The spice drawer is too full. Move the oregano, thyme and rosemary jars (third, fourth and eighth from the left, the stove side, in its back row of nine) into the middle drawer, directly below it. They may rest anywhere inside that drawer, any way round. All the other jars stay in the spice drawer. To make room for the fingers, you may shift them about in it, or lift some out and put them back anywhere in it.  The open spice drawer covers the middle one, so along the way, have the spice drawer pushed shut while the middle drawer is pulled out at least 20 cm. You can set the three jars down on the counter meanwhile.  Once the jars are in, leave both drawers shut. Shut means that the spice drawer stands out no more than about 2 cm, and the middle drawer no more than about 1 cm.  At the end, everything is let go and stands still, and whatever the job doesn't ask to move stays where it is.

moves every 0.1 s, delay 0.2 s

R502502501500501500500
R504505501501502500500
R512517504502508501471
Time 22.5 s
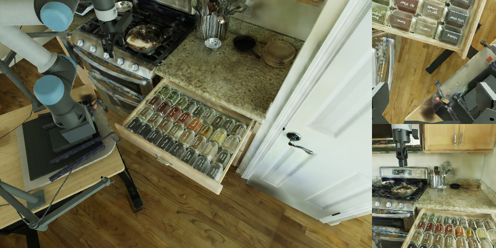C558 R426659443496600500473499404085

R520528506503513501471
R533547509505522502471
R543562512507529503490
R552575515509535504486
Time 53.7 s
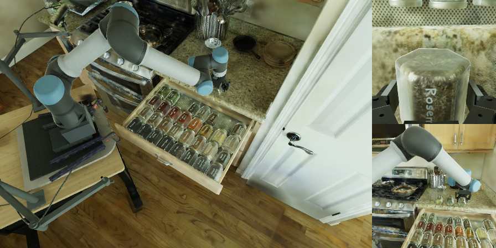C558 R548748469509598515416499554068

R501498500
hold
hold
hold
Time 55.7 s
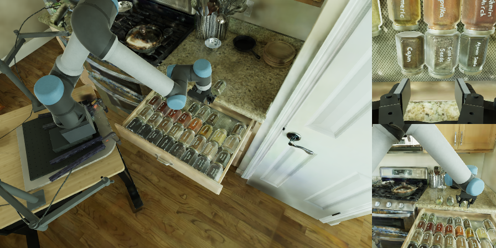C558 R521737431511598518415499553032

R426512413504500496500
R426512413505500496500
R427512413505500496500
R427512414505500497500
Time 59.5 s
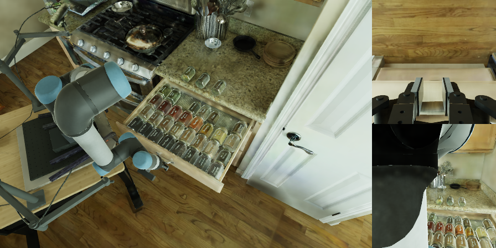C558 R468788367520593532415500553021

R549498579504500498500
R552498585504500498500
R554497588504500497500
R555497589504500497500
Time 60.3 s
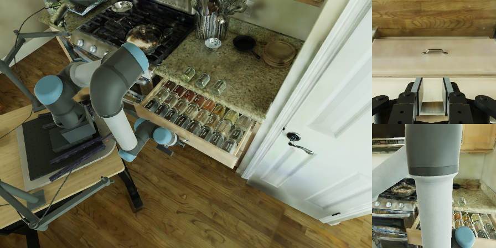C558 R492787405523590538415500553021

R556497590504500497500
R556497590504500497500
R553497586504500498500
R550497582504500498500
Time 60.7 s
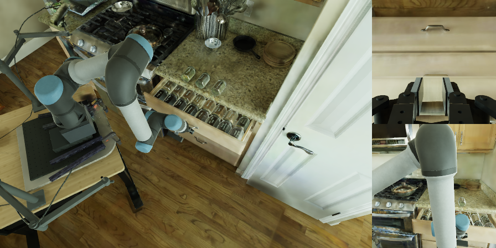C558 R506787427525588540415500553021

R545497573504500498500
R540498565503500498500
R534498555503500499500
R530499548
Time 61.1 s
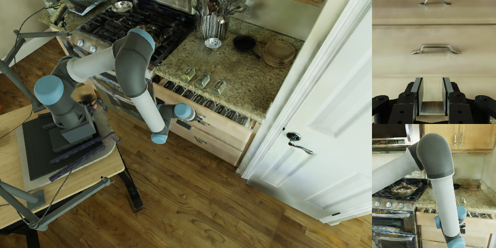C558 R516787444527586543415500553021

R524499539
R519499532501500499500
R514500523
R509500515
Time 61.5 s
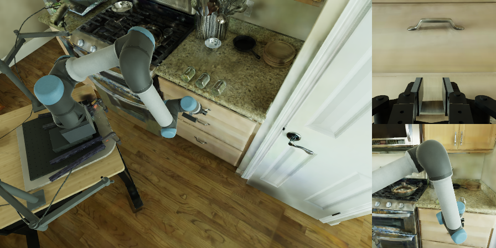C558 R524786457527585545415500553021

R506500509
R503500504
R502500502
hold
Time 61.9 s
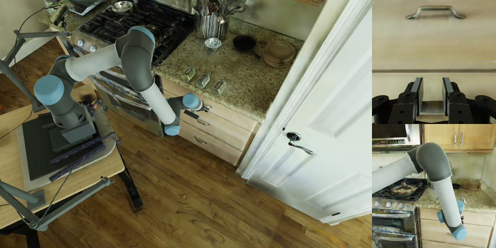C558 R526786461528585545415500553021

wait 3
R498501497500499500500
R496501494500498499500
R491505484500492496500
R485509475499487492500
R485519473498478486500
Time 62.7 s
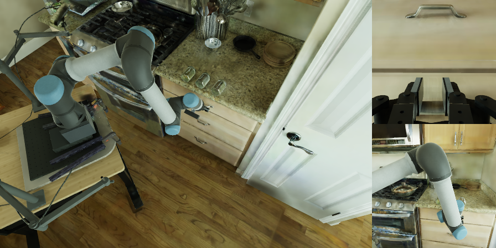C558 R526786461528585545415500552021

R486527473498470481500
R491537480497462475500
R495544486497456472500
R500549491496452469500
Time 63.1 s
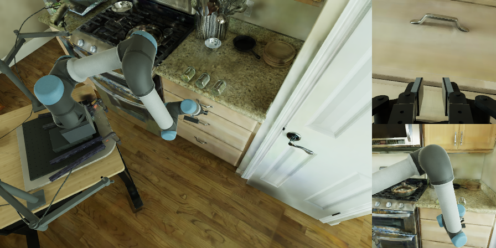C558 R523791455529582550407512534021

R503551494496450467500
R504552495496449466500
R504553496496449466500
R505553496496449466500
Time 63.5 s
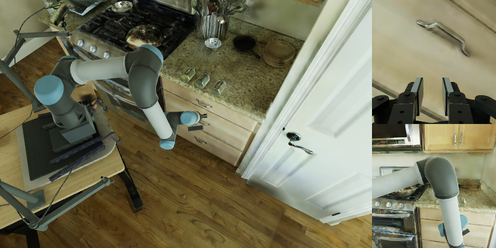C558 R523803453527576559407537494021

R505554497496449466500
R505553500497452469500
R505552502497455471500
R505547508498465478500
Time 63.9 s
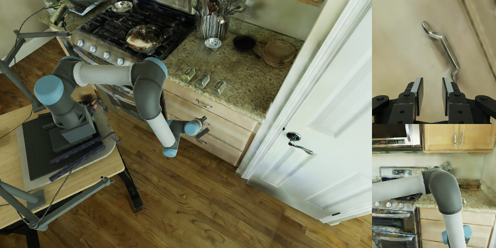C558 R524814453522572566428557461021

R505542513498475483500
R504532513499485490500
R503523513500491494500
R501514509500496497500
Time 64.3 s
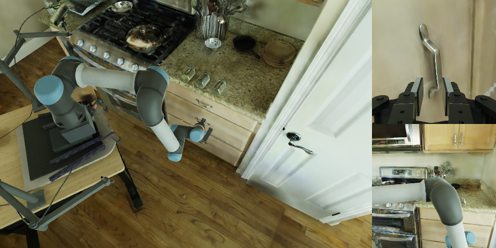C558 R526825455514570570456568441021

R500508506
R500504503
R500502502
hold
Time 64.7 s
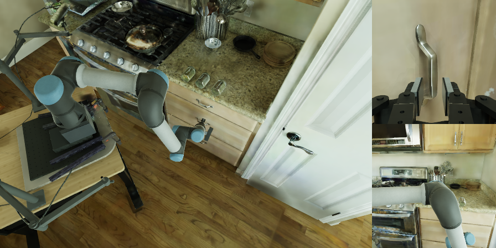C558 R526830457513570570462569439021

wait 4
R500504503
R501507507
R501511511
R502514514
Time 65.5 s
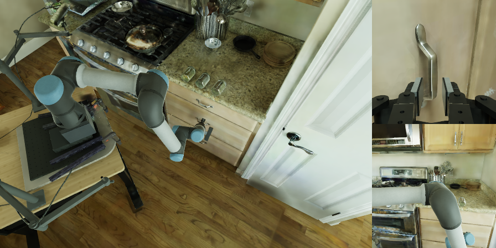C558 R526830458514570571462569439021

R502514514
R503514514
R502511511
R502509509
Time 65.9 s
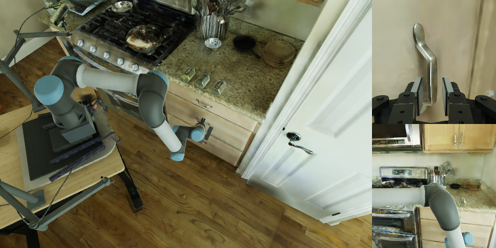C558 R527834461514569571462569439021

R501506505
R500504502
R499503500500500500480
R499502499500500500480
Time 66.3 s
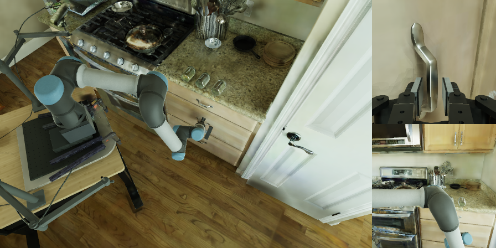C558 R527836463514569571462569439021

R499501498500500500480
R499500497
R497498496500500500488
R497498495500500500488
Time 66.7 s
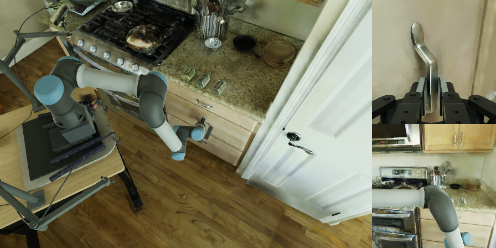C558 R527836464514569571462570439012

R493498490500500500488
R490498485
R484498475
R479499466
